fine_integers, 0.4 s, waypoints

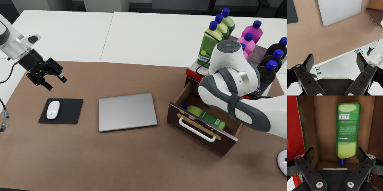R 542 -269 192, 12 -14 -98, -84 52 -17, 88. L 479 386 310, -19 -54 -82, 5 -84 55, 88. Camera -4 -7 924, 60 6 -80, 8 -100 -1
54204,-26889,19246,-14939,27068,-2792,8780,47898,38598,31026,25482,-59,-2631,8780

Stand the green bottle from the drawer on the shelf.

51250,-25555,18836,-15485,27482,-1722,8775,47905,38613,31015,25492,-59,-2624,8780
